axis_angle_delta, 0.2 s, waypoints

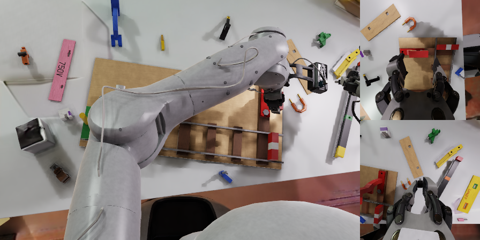R 450 -395 141, 60 5 -80, 6 -100 -2, 13. L 390 -178 144, -6 -50 -86, -99 13 0, 68. Camera 155 195 868, 23 -14 -96, -3 -99 14

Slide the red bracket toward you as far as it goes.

right position: 0.0 0.0 0.0; rotation: -0.15 0.19 0.97 0.1; gripper: 0.0
left position: 0.2 0.2 0.6; rotation: -0.32 -0.88 0.35 0.4; gripper: 6.8
